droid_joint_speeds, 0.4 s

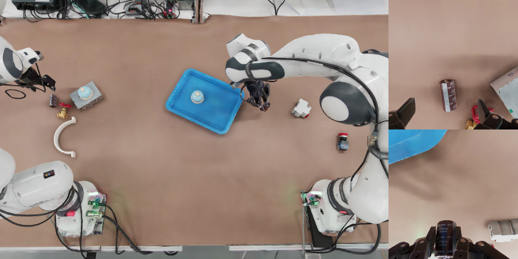R joints 33 38 1 -96 -7 92 -7, 403 -292 72, -50 -50 -71, 71 -70 -1, 29. L joints 22 15 1 -130 -1 146 22, 484 741 89, -1 -1 -100, 3 -100 1, 83. Camera -70 35 1045, 35 0 -94, 0 -100 0

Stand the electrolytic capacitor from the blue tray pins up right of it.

[0.00, 0.13, 0.00, 0.03, 0.00, 0.11, 0.01, 1.00, -0.07, 0.41, 0.02, 0.68, 0.15, -0.90, -0.24, 0.31]
